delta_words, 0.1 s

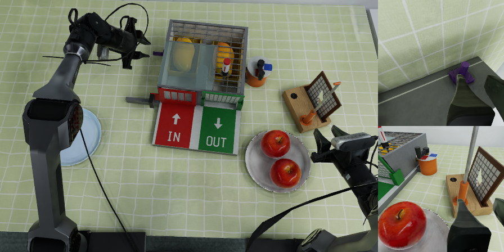R 361 747 292, -19 39 90, 98 2 20, 42. L -136 770 573, 51 80 31, 12 -43 90, 31. Camera 850, 0 92 38, 100 0 0

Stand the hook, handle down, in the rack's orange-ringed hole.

R left 2 up 2 tipaway 0 open 1 L right 0 open 1
